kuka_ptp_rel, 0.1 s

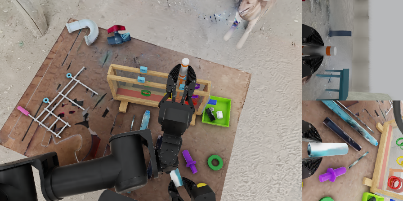R joints -11 -60 72 -135 -55 20 -40, 244 -47 52, 53 47 -70, 59 -80 -9, 29. L joints -13 20 -54 -113 19 11 68, 498 52 256, 99 17 0, 17 -99 1, 18. Camera 151 5 845, 37 15 -92, 37 -93 0

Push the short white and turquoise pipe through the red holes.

R: PTP_REL {A1 0.44, A2 -0.29, A3 -1.08, A4 1.50, A5 -2.10, A6 -3.68, A7 3.06}
R: GRIP(0.0)
L: GRIP(0.0)
